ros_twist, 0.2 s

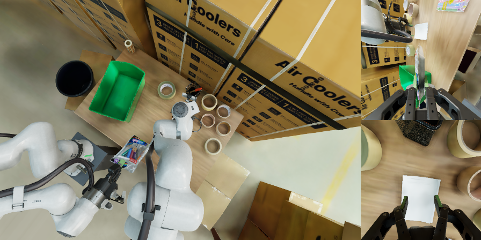R 531 -95 63, 13 4 -99, 26 -97 0, 60. L 131 -3 246, 82 8 -56, -55 -13 -82, 13. Camera 329 -215 1201, 15 10 -98, 57 -82 0

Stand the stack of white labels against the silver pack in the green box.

right_twist: {linear: {x: 0.000, y: 0.000, z: -0.097}, angular: {x: 0.00, y: 0.00, z: 0.00}}
right_gripper: {position: 0.060}
left_twist: {linear: {x: 0.076, y: 0.097, z: 0.173}, angular: {x: -0.13, y: 0.76, z: 0.07}}
left_gripper: {position: 0.000}
